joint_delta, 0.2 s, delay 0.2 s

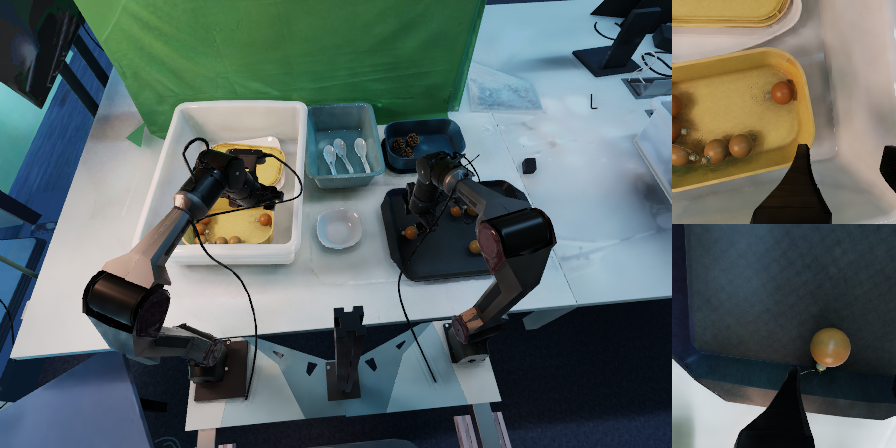R joints 13 94 -62 1 62 92, 288 -227 84, -2 0 -100, -98 -20 2, 66. L joints -26 82 -73 0 65 -14, 298 160 200, 29 -13 -95, -21 -98 7, 51. Camera -179 15 893, 51 -3 -86, -7 -100 -1

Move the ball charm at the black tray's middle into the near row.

R498534535504430495501 L518534495500493327501
